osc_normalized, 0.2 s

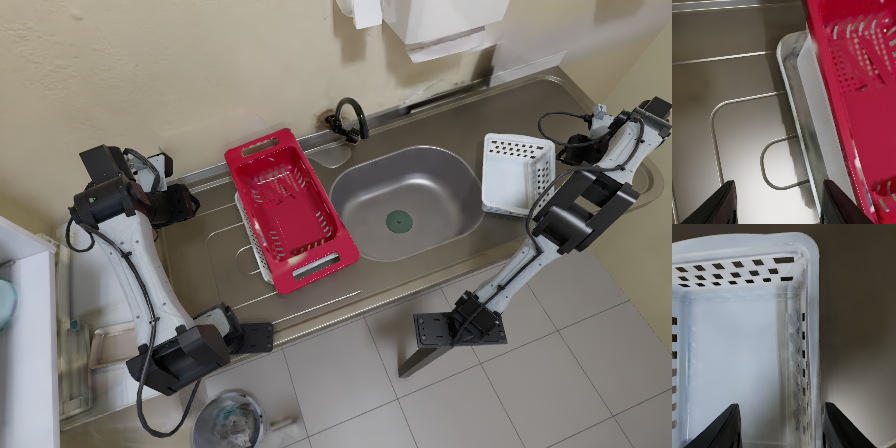R 373 -580 156, 50 3 -87, -23 -96 -17, 39. L 223 319 260, 52 -14 -84, 13 -96 24, 39. Camera -176 10 904, 47 0 -88, -4 -100 -2

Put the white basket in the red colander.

[0.021, -0.097, -0.098, -0.004, 0.001, -0.025, 0.18, 0.000, 0.000, 0.000, 0.000, 0.000, 0.000, 0.19]
